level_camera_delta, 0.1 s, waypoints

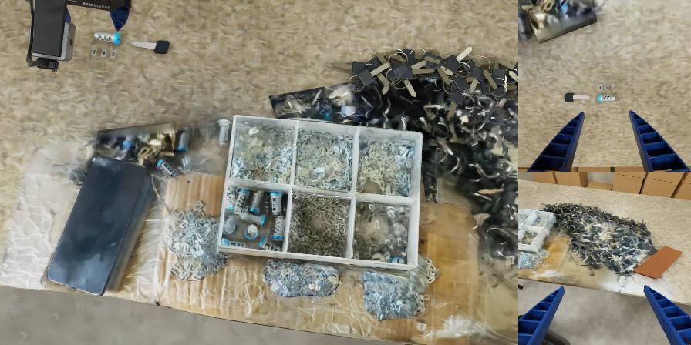R 476 688 -68, -4 59 81, 100 -3 7, 102. L -174 781 417, 0 100 0, -99 0 12, 59. Camera 875, 5 96 27, 100 -5 0

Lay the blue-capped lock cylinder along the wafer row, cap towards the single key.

done
